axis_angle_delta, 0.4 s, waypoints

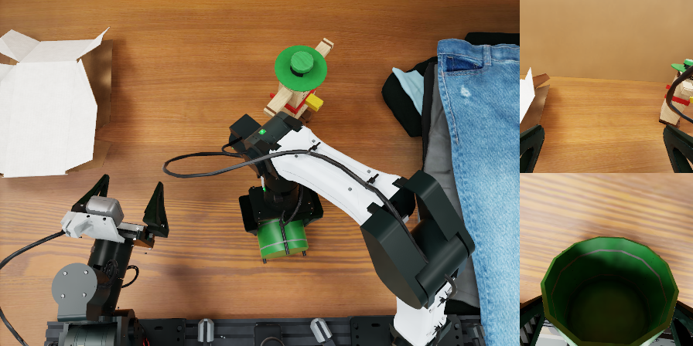R 199 -25 63, -34 -4 -94, 19 -98 -3, 91. L 238 220 188, 98 -20 -3, -19 -97 15, 91. Camera 29 35 866, 32 -3 -95, -1 -100 2

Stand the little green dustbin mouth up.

right position: -1.2 0.1 -1.4; rotation: 0.62 0.45 -0.64 0.8
